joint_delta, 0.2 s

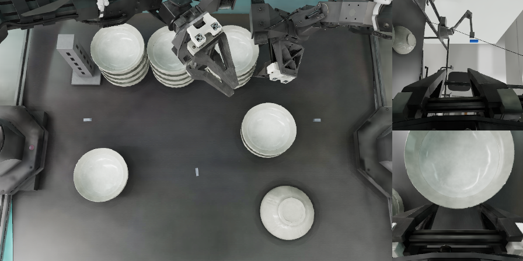R joints -42 7 36 43 33 -78, 205 -130 68, -3 50 -86, 100 4 -1, 64. L joints 30 22 1 -88 77 22, 59 -50 270, -76 -64 -11, -8 -8 99, 37. Camera -162 -4 799, 26 1 -96, 1 -100 -1

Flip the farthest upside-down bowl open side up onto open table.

R502380535407584624501 L499505500500500500501
